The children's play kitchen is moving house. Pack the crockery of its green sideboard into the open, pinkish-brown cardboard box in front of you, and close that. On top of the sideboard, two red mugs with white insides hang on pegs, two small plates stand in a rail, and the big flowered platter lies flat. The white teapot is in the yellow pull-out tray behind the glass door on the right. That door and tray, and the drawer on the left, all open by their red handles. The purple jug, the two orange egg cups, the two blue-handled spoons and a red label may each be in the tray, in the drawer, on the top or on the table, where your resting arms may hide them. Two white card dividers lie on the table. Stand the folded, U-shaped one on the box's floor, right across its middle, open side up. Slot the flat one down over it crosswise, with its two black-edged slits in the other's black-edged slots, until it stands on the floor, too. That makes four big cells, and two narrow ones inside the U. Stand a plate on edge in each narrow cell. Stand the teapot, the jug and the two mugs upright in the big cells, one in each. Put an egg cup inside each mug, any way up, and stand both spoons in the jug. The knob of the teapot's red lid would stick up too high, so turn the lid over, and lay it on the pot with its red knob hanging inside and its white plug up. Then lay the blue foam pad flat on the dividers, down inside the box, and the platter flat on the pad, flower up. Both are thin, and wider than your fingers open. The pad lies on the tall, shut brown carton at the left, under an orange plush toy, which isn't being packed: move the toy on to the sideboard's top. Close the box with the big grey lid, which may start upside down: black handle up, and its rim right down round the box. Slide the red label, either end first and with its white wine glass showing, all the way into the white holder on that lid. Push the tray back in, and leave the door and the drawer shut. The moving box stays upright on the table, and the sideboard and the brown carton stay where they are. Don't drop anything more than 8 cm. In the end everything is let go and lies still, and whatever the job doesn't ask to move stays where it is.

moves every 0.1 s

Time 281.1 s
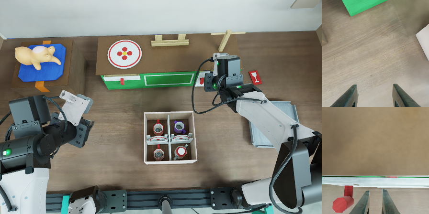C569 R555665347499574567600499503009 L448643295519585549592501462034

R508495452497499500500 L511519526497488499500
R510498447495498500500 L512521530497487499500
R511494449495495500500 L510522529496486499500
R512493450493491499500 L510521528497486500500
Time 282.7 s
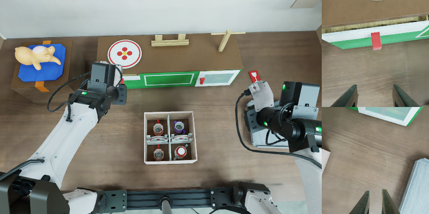C569 R572644302486587548595497532009 L464664331505585553600499492034

R500486469498481502500 L505513532505486500500
R496488477501483503500 L503510523503488501500
R492495486502487503500 L501506521503492501500
R489500491501490504500 L499504521504495501500
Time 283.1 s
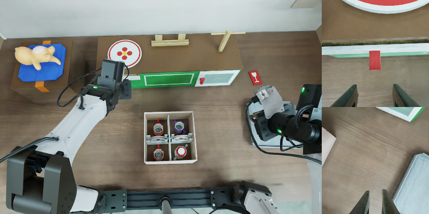C569 R574640297483587546591496542009 L466669336501585553600499500034

R489502492500493504500 L499504520504496501500
R491502492499495505500 L498505516502497501500
R491503492499496505500 L498503515503497501500
R491503493499497505500 L499501515503498500500
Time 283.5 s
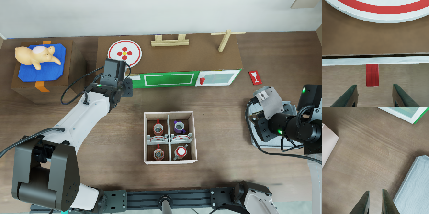C569 R573639297480587545589496545009 L466672340501584555600499501034

R492503494499498504500 L498501514503498500500
R495504495499499503500 L498501514502498500500
R497505496 L498501514
R498506497 L498499512503498500500
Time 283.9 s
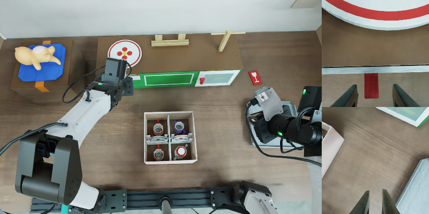C569 R571639296477586546588498547009 L466674342501584555600499501034

R500505498 L498498510503498500500
R500504498 L498497508
R500502499 L497498506
L497498506
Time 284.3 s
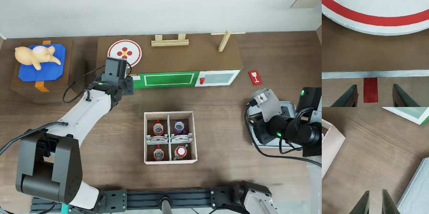C569 R571640295477586545588500547009 L467674343501583556600498501034

L498498506
L498498505
L498498504
L498498503
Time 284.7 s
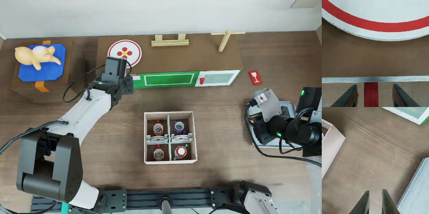C569 R571640295477586545588499547009 L466674344500583556600498502034

L498498502
hold
hold
hold
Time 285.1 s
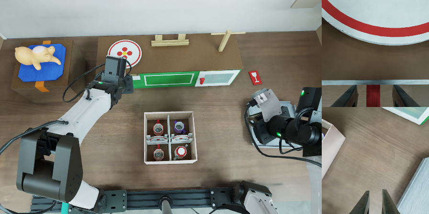C569 R571640295477586545588499547009 L466673344500582557600499503034

hold
L500500500500501500495
L500500500500501500495
L501500500500501500490
L501501500500501500490
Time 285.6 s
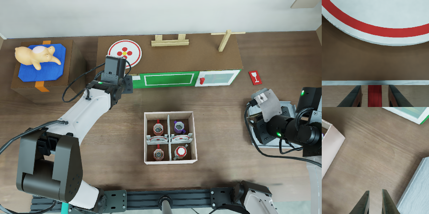C569 R571640295477586545589499546009 L466673345499582557600499503023

L501501500500501500490
L501501500499501500490
L501501499499501500491
L501500499499501500493
